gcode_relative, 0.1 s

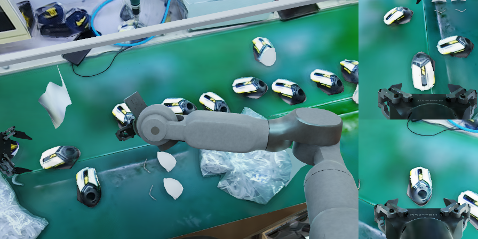R 511 44 76, 46 20 -87, 40 -92 0, 101. L 483 365 76, -3 -50 -87, -100 5 0, 101. Camera 84 3 1018, 39 -10 -91, -24 -97 0

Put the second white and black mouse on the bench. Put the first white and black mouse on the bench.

T1 G91 G1 X6.6 Y2.4 Z-4.0 A0.0 B0.0 C-0.2 S101.8
T2 G91 G1 X-0.2 Y-6.8 Z-4.1 A0.0 B0.0 C0.0 S101.8
